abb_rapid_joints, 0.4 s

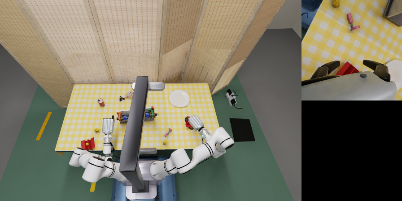R joints 28 -54 -19 -88 -93 84 11, 339 -368 193, 19 32 -93, 86 41 32, 47, tips -7 66 135, -6 134 142, -14 89 85, -32 88 81, -51 93 79. L joints -25 -105 -3 -89 80 105 57, 402 220 193, 72 -22 -66, 66 -7 75, 33, tips 13 68 134, 16 124 141, 20 86 84, 37 87 77, 56 94 73. Camera -163 -44 1365, 53 -3 -85, -5 -100 1
T_ROB_R: MoveAbsJ [27.6,-53.6,-19.4,-88.1,-92.6,84.4,11.0], vmax, fine, tool0;
T_ROB_R: g_MoveTo 47.4;
T_ROB_R: Set_thumb [-7.0,66.3,134.5];
T_ROB_R: Set_index [-5.7,133.5,141.6];
T_ROB_R: Set_middle [-13.8,88.7,85.3];
T_ROB_R: Set_ring [-31.9,88.1,81.1];
T_ROB_R: Set_little [-51.0,93.2,78.5];
T_ROB_L: MoveAbsJ [-25.2,-104.7,-2.9,-89.2,79.5,105.1,57.1], vmax, fine, tool0;
T_ROB_L: g_MoveTo 33.3;
T_ROB_L: Set_thumb [13.1,68.3,134.2];
T_ROB_L: Set_index [15.6,124.0,140.9];
T_ROB_L: Set_middle [20.3,86.5,84.0];
T_ROB_L: Set_ring [37.4,87.5,77.2];
T_ROB_L: Set_little [55.5,93.8,72.5];

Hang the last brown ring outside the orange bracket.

T_ROB_R: g_MoveTo 52.2;
T_ROB_R: Set_thumb [-7.0,66.8,134.4];
T_ROB_R: Set_index [-5.7,133.1,141.6];
T_ROB_R: Set_middle [-13.9,88.7,85.4];
T_ROB_L: MoveAbsJ [-25.8,-108.9,-3.9,-84.1,81.0,106.9,57.1], vmax, fine, tool0;
T_ROB_L: g_MoveTo 0.0;
T_ROB_L: Set_thumb [13.1,68.2,134.2];
T_ROB_L: Set_middle [20.2,86.5,83.9];
